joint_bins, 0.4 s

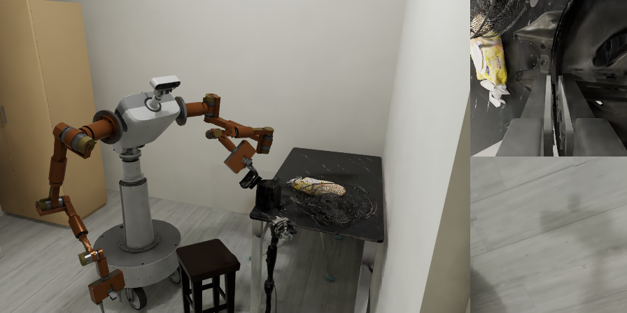R joints 116 -89 -68 -78 11 52 -8, 392 -428 -340, 12 0 -99, 1 -100 0, 84. L joints -36 67 -6 -115 -62 134 -80, 699 280 221, 42 51 -75, -19 -76 -62, 2. Base. Camera 1728 -1076 920, -61 72 -34, 76 65 0

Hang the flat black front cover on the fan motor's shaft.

128 128 128 128 128 128 128 255 129 152 155 113 155 126 151 0 128 128 128
